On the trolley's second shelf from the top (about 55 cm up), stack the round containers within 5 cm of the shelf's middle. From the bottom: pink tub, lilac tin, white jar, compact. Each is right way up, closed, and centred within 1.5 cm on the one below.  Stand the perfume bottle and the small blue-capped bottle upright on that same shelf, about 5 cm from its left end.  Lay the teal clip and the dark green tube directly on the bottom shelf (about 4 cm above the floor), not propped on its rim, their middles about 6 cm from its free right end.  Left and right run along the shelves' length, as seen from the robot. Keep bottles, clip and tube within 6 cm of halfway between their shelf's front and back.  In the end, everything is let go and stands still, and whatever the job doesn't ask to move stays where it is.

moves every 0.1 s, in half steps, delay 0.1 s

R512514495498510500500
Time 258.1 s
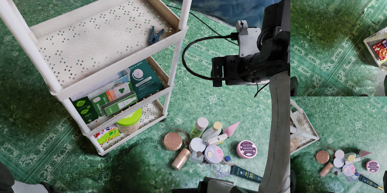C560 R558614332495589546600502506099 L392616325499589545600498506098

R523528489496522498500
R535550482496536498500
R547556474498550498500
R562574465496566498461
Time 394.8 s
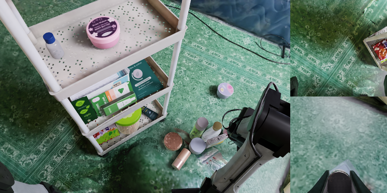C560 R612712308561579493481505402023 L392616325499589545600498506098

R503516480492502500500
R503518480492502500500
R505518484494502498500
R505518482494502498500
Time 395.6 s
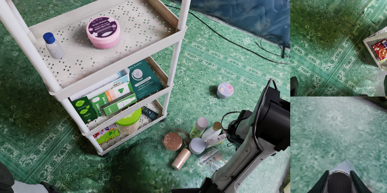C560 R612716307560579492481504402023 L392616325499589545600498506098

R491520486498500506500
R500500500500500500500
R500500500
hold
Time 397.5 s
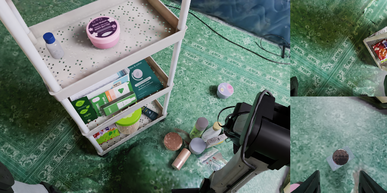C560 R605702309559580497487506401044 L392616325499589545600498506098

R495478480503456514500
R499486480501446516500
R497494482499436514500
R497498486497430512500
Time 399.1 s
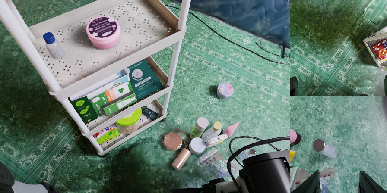C560 R610699291529579554575516436044 L392616325499589545600498506098

R494490504538442470500
R496488506542446466500
R494490508544452464500
R496488508548458460500
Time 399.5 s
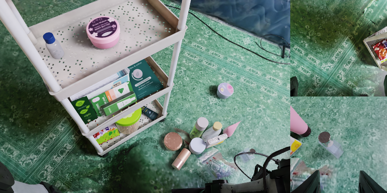C560 R609701288520568571589518458044 L392616325499589545600498506098

R498490510550466458500
R499492512550470456500
R497498526550476456500
R496502536550480456500
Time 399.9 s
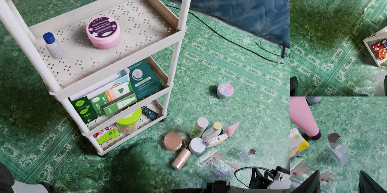C560 R608704288514550586596514477044 L392616325499589545600498506098

R490500540541488472500
R490494540533494484500
R494488534522498493500
R486490531518500505500
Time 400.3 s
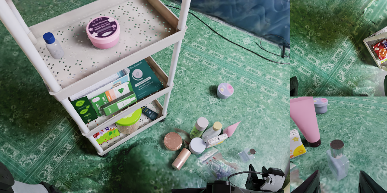C560 R608708293514536592599500485044 L392616325499589545600498506098

R483494523513502511500
R483496517511502513500
R481496513511502513500
R479496511509500512500
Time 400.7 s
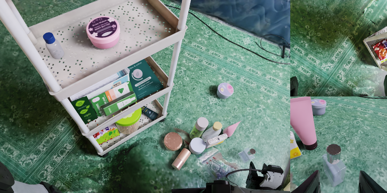C560 R610708295516535593599496485044 L392616325499589545600498506098

R477496511511500513500
R477494511509498510500
R477494511509498510500
R479494511510498508500
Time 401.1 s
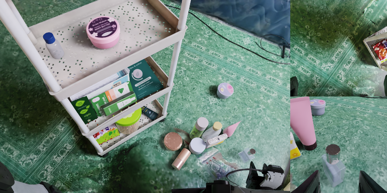C560 R610708295516534593599497484044 L392616325499589545600498506098

R482494509510498506500
R482494509510498506500
R482494509510498506500
R484494509510500506500
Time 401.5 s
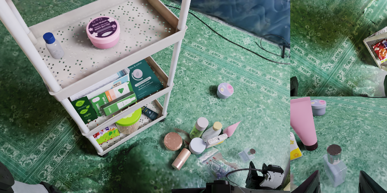C560 R609708295515534593599498484044 L392616325499589545600498506098

R484494509510500506500
R482494509510498508500
R479494511510498508500
R482494509510498506500
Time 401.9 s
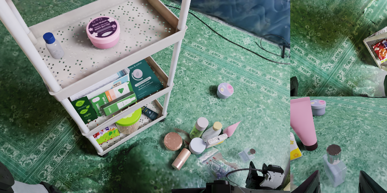C560 R609708295515534593599499484044 L392616325499589545600498506098

R484494509510498504500
R484494509510498504500
R486494509510498504500
R484494509510498504500
R486494509510498504500
R486494509510498504500
R486494509510498504500
R486494509510498504500
R486494509510498504500
R488494507508500502500
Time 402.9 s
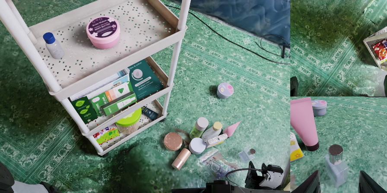C560 R609708295515534593599500484044 L392616325499589545600498506098

R490492506506500502500
R492494504
R494496504
R494496502
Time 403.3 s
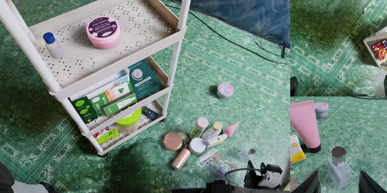C560 R608708296514532594599500485044 L392616325499589545600498506098

R496498506
R498500510
R495506514
R493510516502502508500
R491514516499502512500
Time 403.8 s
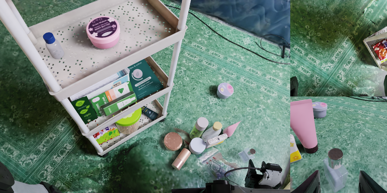C560 R609708297515532594599495485044 L392616325499589545600498506098

R491516516499504516500
R493516514499504516500
R493516514497504516500
R495516514497504516500
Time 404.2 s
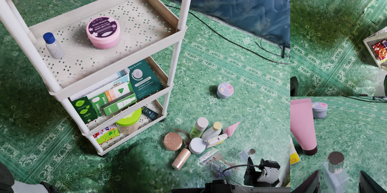C560 R609710300515531594599496486044 L392616325499589545600498506098

R497516516497506514500
R495518516497506514500
R493520516497506518500
R497520516497506516500
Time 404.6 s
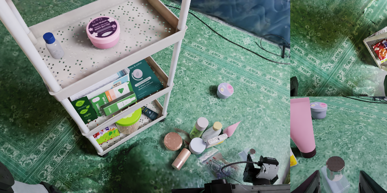C560 R610711303515531594599495486044 L392616325499589545600498506098

R503518516497506512500
R505520518497506512500
R509520518497506512500
R505518518497506512500
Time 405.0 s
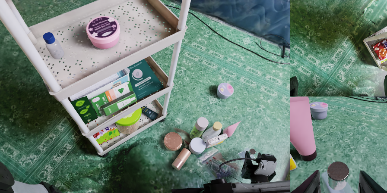C560 R610713307514531594599496487044 L392616325499589545600498506098

R503516516499506512500
R506512510500506510500
R506510502498506510500
R510506498496506506500
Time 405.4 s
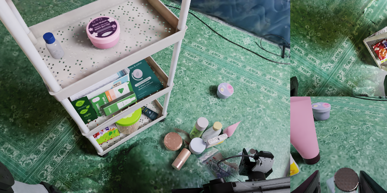C560 R608714310512530595599500487044 L392616325499589545600498506098

R512506497496506502500
R512504497496506502500
R512504499
R512504499
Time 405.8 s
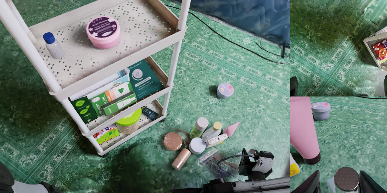C560 R608714310512531594599502487044 L392616325499589545600498506098

R512504499
R512504497
R512504497
R510502498
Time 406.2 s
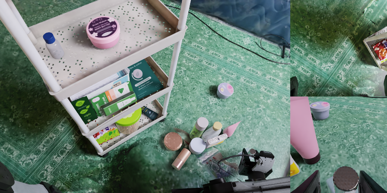C560 R609715310513531594599502486044 L392616325499589545600498506098

R508502498
R508502498
R508502498
R508500498
R508500498
R508500498
R508500498
R508500498
R506500498
R506500498
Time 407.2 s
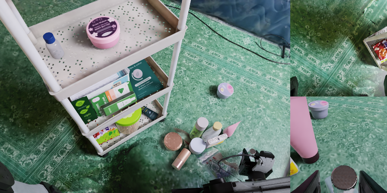C560 R609715309513532594599503485044 L392616325499589545600498506098

R506498500
R504498500
R504498500
R504498500
R504498500500500498495
R504498500500500498495
R504498500500500498490
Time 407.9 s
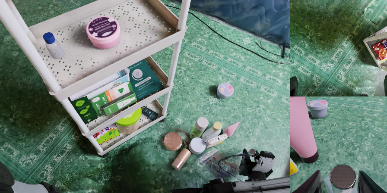C560 R609715309514532594599503484041 L392616325499589545600498506098

R504498500500500498490
R504498500500500498490
R504498500500500498490
R502498500500500498490
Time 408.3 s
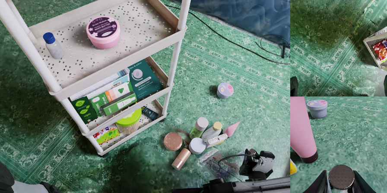C560 R609715309514532594599502484026 L392616325499589545600498506098

R500498500500500498490
R500498500500498498490
R500498500500498498495
R500498500500498498495
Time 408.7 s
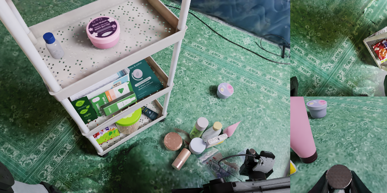C560 R610715309514532594599502484023 L392616325499589545600498506098

R502472500502498496495
R504448502504498494505
R504422504504496492500
R494406504504496494500
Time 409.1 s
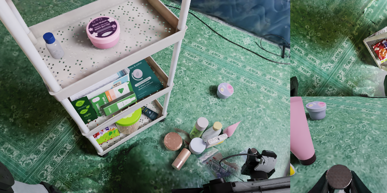C560 R611711309515532594599500484023 L392616325499589545600498506098

R477386515508490494500
R465372524512482491500
R448370534514476493500
R436370539516474493500
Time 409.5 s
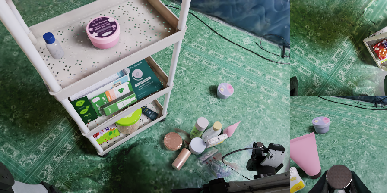C560 R608695311512531594599499488023 L392616325499589545600498506098

R426374540518470491500
R418378540518470495500
R412382536518468497500
R410384534518468497500
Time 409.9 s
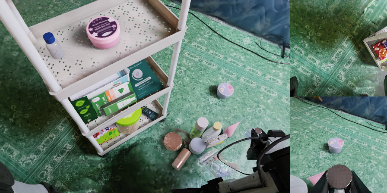C560 R597673319499524597600492503023 L392616325499589545600498506098

R412372536518466493500
R414362536518464491500
R408356530521464489500
R411350528521464487500
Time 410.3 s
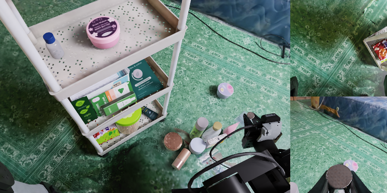C560 R583653325483516597597485519023 L392616325499589545600498506098

R405352519518464491500
R401354511516466493500
R406356503516470493500
R408356499516474493500
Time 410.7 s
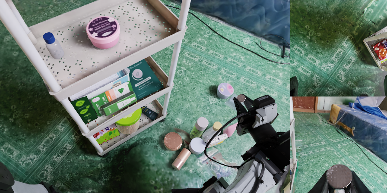C560 R569634328468510594592478534023 L392616325499589545600498506098

R408358492516474495500
R407358487516476497500
R407360479514476499500
R409360476514478501500
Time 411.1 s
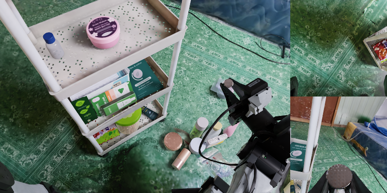C560 R551612326451504587583472548023 L392616325499589545600498506098

R411360472516480501500
R413362470516480503500
R415364468516480505500
R419364470516478507500
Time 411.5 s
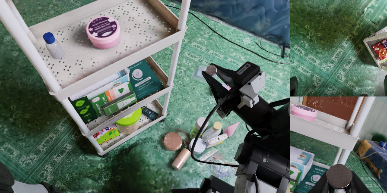C560 R533591320435497576572467561023 L392616325499589545600498506098

R421368476513478511500
R421374482509476512500
R416388494509478510500
R412396506512480509500
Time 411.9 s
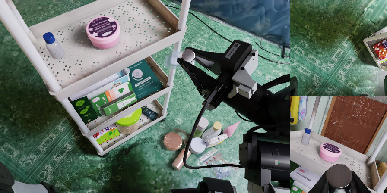C560 R516571313419491558557465574023 L392616325499589545600498506098

R401416523510484508500
R392430539506488508500
R382458546496494504500
R378474548490498500500
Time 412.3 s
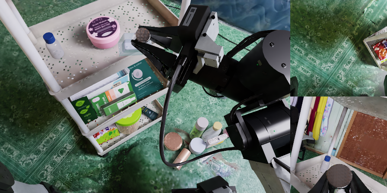C560 R494560313409488539541467585023 L392616325499589545600498506098

R378506546472504491500
R384518534463506484500
R411510528463510480500
R435498527465512480500
